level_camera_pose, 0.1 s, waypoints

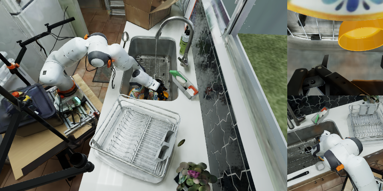R 177 1013 711, 71 70 -4, 5 0 100, 88. Camera 849, -1 82 57, 100 1 0
R544753428571570496505500600088

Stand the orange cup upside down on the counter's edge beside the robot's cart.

R543753428570572495506501600088
